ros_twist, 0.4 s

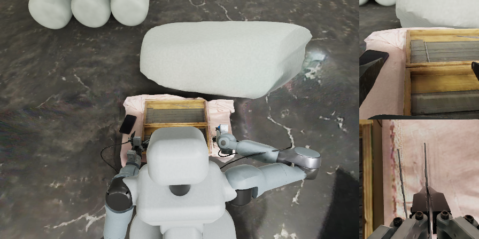R 408 -252 271, 48 -3 -88, -6 -100 0, 3. L 419 212 385, 95 -14 -27, -14 -99 2, 101. Camera -169 -9 1533, 50 0 -87, -3 -100 -2

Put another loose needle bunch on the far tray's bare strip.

right_twist: {linear: {x: 0.007, y: 0.004, z: 0.050}, angular: {x: 0.00, y: -0.01, z: 0.00}}
right_gripper: {position: 0.000}
left_twist: {linear: {x: 0.000, y: 0.000, z: 0.000}, angular: {x: 0.00, y: 0.00, z: 0.00}}
left_gripper: {position: 0.101}
